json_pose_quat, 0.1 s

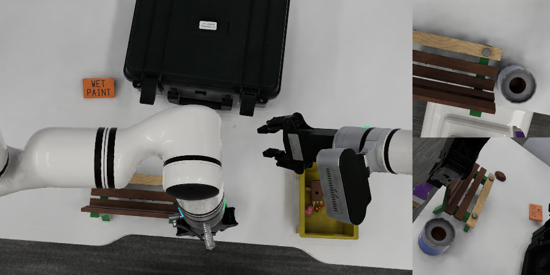R 352 -79 172, 16 67 -72, 80 33 49, 35. L 207 7 155, -14 -6 -99, 27 -96 2, 10. Camera 156 3 975, 23 2 -97, 10 -99 0
{"right": {"position": [0.352, -0.079, 0.172], "rotation": [0.100, -0.451, -0.810, -0.361], "gripper": 0.035}, "left": {"position": [0.207, 0.007, 0.155], "rotation": [0.019, 0.988, 0.137, -0.074], "gripper": 0.010}}

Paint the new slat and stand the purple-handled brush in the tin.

{"right": {"rotation": [0.100, -0.452, -0.809, -0.361]}, "left": {"position": [0.240, 0.004, 0.165], "rotation": [-0.001, 0.999, 0.042, 0.019], "gripper": 0.000}}
